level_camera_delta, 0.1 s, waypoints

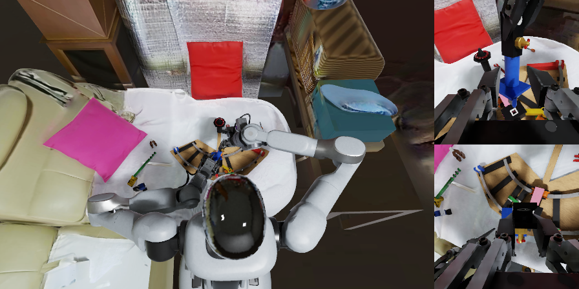R 22 1067 560, -41 87 26, 90 34 26, 22. L -9 1089 511, 42 34 84, 86 15 -49, 36. Camera 1396, 0 88 47, 100 1 0

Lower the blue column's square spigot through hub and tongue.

R498505500505485499478 L491523470500500501501
